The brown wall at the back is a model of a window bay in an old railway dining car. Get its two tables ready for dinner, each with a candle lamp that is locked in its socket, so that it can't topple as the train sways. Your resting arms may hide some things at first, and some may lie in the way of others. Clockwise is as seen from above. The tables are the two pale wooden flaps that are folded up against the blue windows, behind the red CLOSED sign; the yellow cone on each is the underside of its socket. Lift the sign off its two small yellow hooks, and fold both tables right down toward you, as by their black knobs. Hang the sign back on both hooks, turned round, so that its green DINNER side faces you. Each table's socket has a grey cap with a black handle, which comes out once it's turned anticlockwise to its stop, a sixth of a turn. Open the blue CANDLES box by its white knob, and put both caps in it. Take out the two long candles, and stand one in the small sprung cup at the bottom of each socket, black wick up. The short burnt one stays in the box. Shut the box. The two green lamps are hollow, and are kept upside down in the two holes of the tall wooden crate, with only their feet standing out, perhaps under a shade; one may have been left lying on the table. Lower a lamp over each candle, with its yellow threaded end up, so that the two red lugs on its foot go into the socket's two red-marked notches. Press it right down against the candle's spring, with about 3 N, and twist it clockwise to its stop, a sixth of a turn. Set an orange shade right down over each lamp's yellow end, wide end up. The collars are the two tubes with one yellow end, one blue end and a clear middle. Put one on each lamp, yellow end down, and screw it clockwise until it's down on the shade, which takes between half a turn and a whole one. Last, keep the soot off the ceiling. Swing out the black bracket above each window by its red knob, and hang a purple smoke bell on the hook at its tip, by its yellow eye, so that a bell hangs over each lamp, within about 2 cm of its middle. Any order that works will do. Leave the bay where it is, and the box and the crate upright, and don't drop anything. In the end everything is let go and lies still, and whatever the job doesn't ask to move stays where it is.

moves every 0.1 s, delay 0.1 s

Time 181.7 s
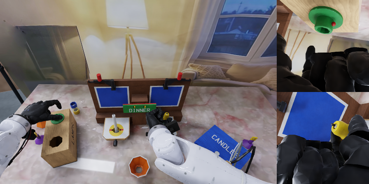C544 R531641351572551548556500417017e587607257 L410635353580550534461501592044e394606225

R500503500499516501490
R500502501499516500490
R500502501499517500490
R500502501499517501490
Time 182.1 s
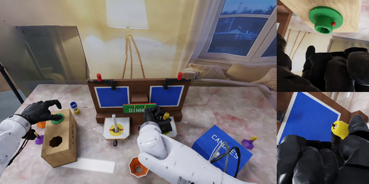C544 R531641351581551530534500406017e574613259 L410635353580550534461501592044e394606225

R500502501499517501490
R500502501500517501490
R500502502500517501490
R500502502499516501490
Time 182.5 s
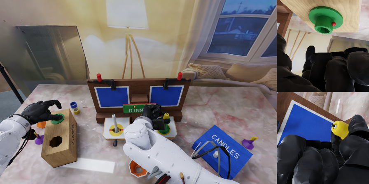C544 R531641351586551509511501401017e561615261 L410635353580550534461501592044e394606225

R501502502499516501490e462500502
R501502501499510501490e475501499
R501503499499504501490
R502501500500501500529
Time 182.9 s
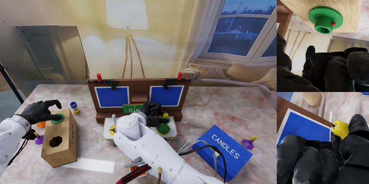C544 R531641351586551495494500400016e549615263 L410635353580550534461501592044e394606225

R502501500500501500529
R501501500500501501521
hold
hold
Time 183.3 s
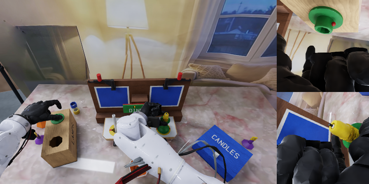C544 R532642351586551494494500400039e549615263 L410635353580550534461501592044e394606225

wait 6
R496493498 L492511502500497501500
R492486496 L485521503501494501500
R486477493 L484524502500496500500
R483471491e481503492 L487521501
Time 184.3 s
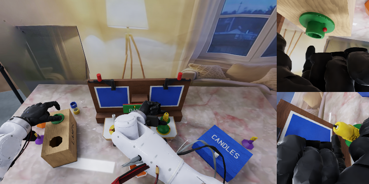C544 R530638350586551494493500400039e548615262 L406640353578550537457499591044e395607225

R487478495e481504490 L491512501
R494495496 L494509501
R501502498 L495508501
L496506501500499500460
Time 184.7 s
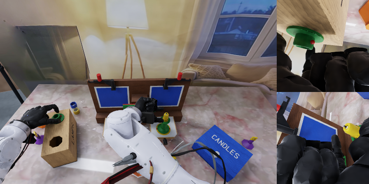C544 R525631348585552494493500400039e543616260 L403645354578550537457500590044e395608226

Re496502496 L498503500500499500460
Re496502496 L499503499499499500477
R499502499 L500503499499500500477
L500503499499500500477
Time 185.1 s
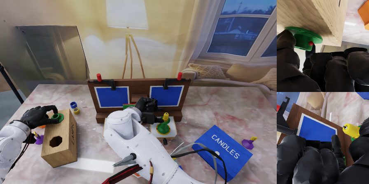C544 R526631348585552494493500400039e542616259 L403645354578550538457499590027e395608226

L499499499
L499495499
L500484499
Re491503491 L500473500
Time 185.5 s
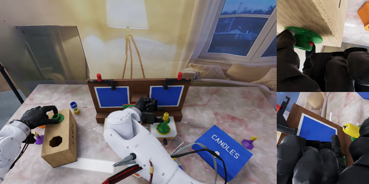C544 R525631348585552494493500400039e542616259 L403645354578551537457501590027e395607226

Re490503490 L499466502
R500504498 L499466502
L499467501
L500466501
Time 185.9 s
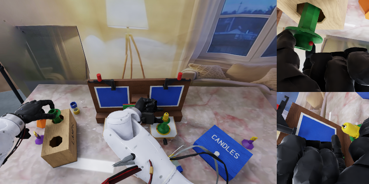C544 R525632348585552494493500400039e540617257 L403633354578551537457501590027e392605225

L500469501
Re491502492 L500473501
Re490502491 L499476502
R499503499 L499486501
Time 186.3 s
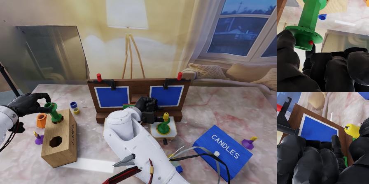C544 R526631348586551495493501400039e538617256 L403623354578551537457501590027e390603225

L500488501
L500487501
L500487501
L500488501
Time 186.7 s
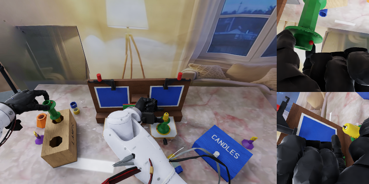C544 R526631348585552494493500400039e538618256 L403620354578551537457501590027e390602225

L500488501
L500488501
L500488501
Re496501496 L500491501
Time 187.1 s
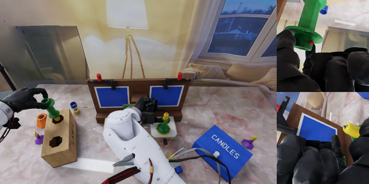C544 R526631348585552494493500400039e537618255 L403617354578551537457501590027e389601225

Re496501496 L500494502
R500502499 L500495502
L500496501
L500497501
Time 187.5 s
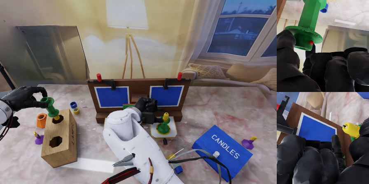C544 R525632348585552494493500400039e536618254 L403616354578551537457501590027e389601226

L500497501
L500497501
L500498500
hold
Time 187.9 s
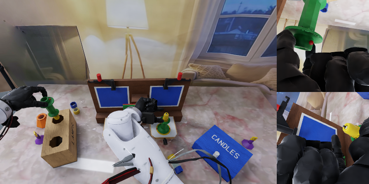C544 R526631348585552494493500400039e536618254 L403615354578551537457500590027e389601226

hold
hold
hold
R495508496500496504500
R491517492499493508500
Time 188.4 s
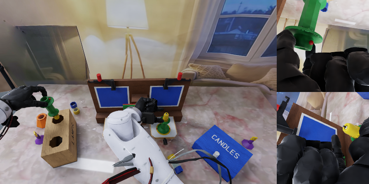C544 R525632348585553495494500400039e537618253 L403615354578551537457500590027e389601226

R490526486498491511500
R489528482498491513500
R491529478497491514500
R493528476495491515500
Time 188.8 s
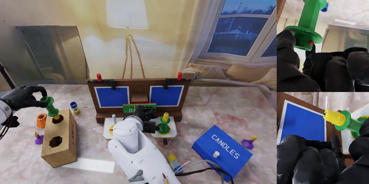C544 R520642343575566504507498400039e542622246 L403615354578551537457500590027e389601226

R497517484497495509500
R502515483496497510500
R501518479494496514500
R509518476493497516500 L514495500503503499490
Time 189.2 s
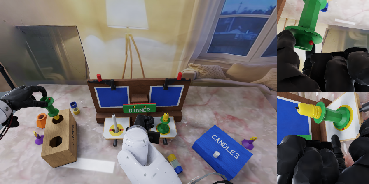C544 R518650335561579506516495401039e547625237 L403615354578551537457500590027e389601226

R513514477493498517500 L529491500505507499490
R512506486497499509500 L523494499503506500490
R515502491498500507500 L523494498503506500490
R517501490496500511500 L529491498505507499490
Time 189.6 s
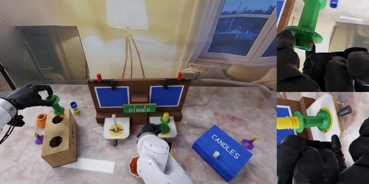C544 R521654328544590501521491403039e554626227 L411612353581548534463496593027e390602225

R522500490496501511500 L533491498505508499490
R526497492497500511500 L533491497505508499490
R530494494497499511500 L534488497506509499490
R535492495497501511500 L536488496506509499490
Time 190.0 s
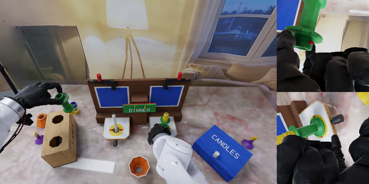C544 R528654324528596497524490404039e559625221 L423608352585544529473489596027e391603225

R522495498499501506500 L522493498503506500490
R523493499499500505500e523495498 L522493497504506500490
R526491498497498510500e530493499 L528490496506507499490
R539487501498499509500 L536489495506509499490
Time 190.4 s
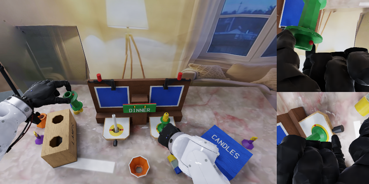C544 R537652322514599494527490404039e566624218 L433604350588542524482483597027e392604226

R525492501499500505500 L522494497503506500490
R520492502498499505500e524492504 L522493496504506499490
R518490502497497510500e532489507 L529491495506507499490
R531487506497498509500 L537489493506509499490
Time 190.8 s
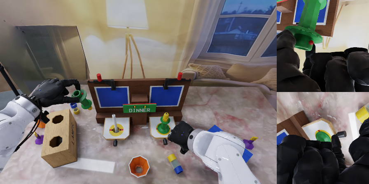C544 R545648322502600491531491405040e575621218 L444600348590539518491476597027e393606228

R526487507496499509500 L537489492506510499490
R521485509496500510500e529486513 L536489491507510499490
R519484510496500511500e536481514 L535490491507509498490
R516491507498500504500 L522495495504506499490
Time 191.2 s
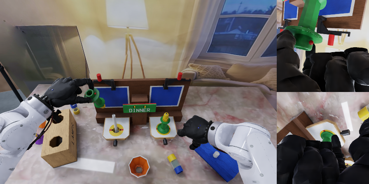C544 R553642323485598485535491407040e585617221 L458596345593536509503468595027e395607230

R512489508499500505500 L522495494504506499490
R508483508497500510500e524483511 L529493492506508499490
R514479512497501511500e530477513 L536493489507510498490
R514477512497501509505 L536493488507510498490
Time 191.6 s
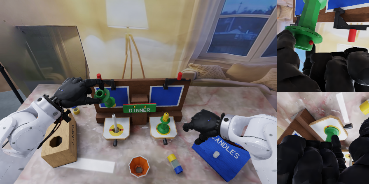C544 R557636326473594481537492407040e594611225 L468594341594534502512460591027e397609232

R511474511497501510505 L535494487506510498490
R510471513498502511500 L535494487507510498490
R508483509500501506500e516483506 L522496492504506498490
R506481506500501506500e518481503 L521497492504506498490
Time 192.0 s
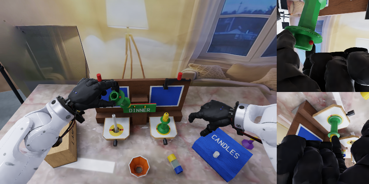C544 R560626330458588479536495407043e601606230 L481591336595531493522452585027e401612235

R504474503499500509500 L528496489506508498490
R505467507500501510500 L534496486507510498490
R504464504501500510500 L534496486507510498490
R501464500502500511500e513484499 L534496486507510498490
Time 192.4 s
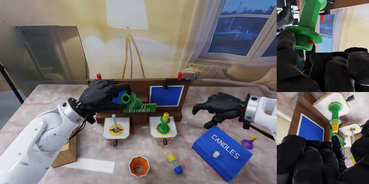C544 R561615331446581479537500407043e606600231 L492589331594529485530444577027e405614238

R500465498502500510500e513484496 L534496486507510498490
R496468492502499510500 L533496486507510497490
R492469488502498511500 L533496486507510497490
R491471486502498511500 L533496486507510497490
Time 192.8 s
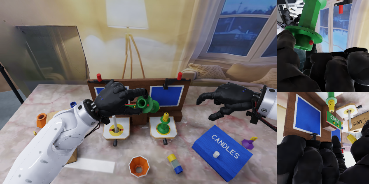C544 R559601330433572481537510408043e609596230 L505587324593528475538435566027e411617243

R487473485501497511500 L533496486508510497490
R484475484500497511500 L532496486507510498490
R484479485500497510500 L529496487506509498490
R490487491501498506500 L519497492504506499490
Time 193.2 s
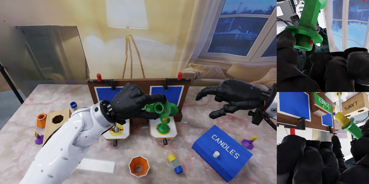C544 R553590324423561479539518409043e609596226 L517585318590527465543427553027e418619248

R491491493500498505500e502497496 L516499493503505499490
R490490493499498506500e502497497 L515499492504504499490
R490492492499498505500 L515499492504505499490e502497510
R492494493499498504500 L512499494503504499490e500496511
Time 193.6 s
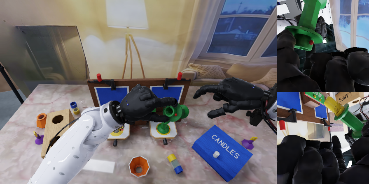C544 R549585321419554477539521411043e609596225 L523584314588527460545423546027e422619251

R493494495499499503500 L510501496502503501490
R495495497500499503500 L509501496502502501490
R495495496500499503500 L508500496502502500490
R495496496499499503500 L508500496502503499490
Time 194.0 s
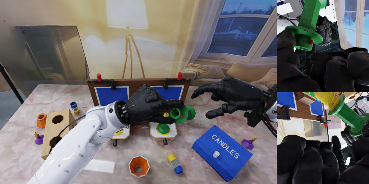C544 R547583319417550475540523411043e609596224 L527584312586528458546421541027e422618254

R495496496500499503500 L508501497502503500490
R496496498 L506501498e498497507
R498498499 L504500498e496497505
L502501499
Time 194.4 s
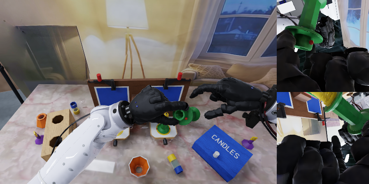C544 R545582318416547475540524412043e608597224 L529583311585528456546420538027e423618256

hold
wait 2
R494508499
R489514499499499501500
R488517498
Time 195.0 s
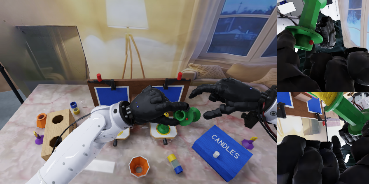C544 R544583318416547475540524412043e608598224 L529584311585529456547420538027e423617256

R493510499
R495508499
R495509500
R494509499
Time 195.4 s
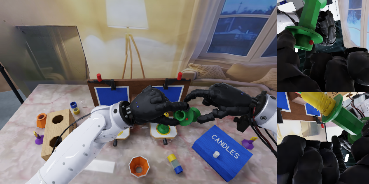C544 R541587318415547474540524412044e606601223 L529584311585529456547420538027e423617256

R494508499
R495507499
R495507499
R496507499
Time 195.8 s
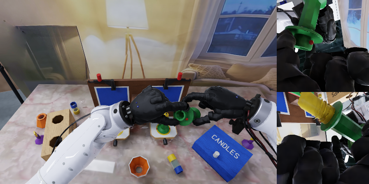C544 R539590318415546474540524412044e604602223 L529584311585529456547420538027e423617256

R496506499
R497503499500500500460
R499502499500500500460
R500502500500500500478
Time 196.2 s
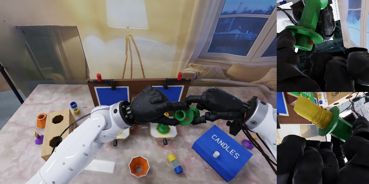C544 R538591318415546474540524412025e603603223 L529584311585529456547420538027e423617256

R500501500500500500478
R500501500500500499478
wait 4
L500500500500500499523
L500500500500500499523
L500500500500500500518
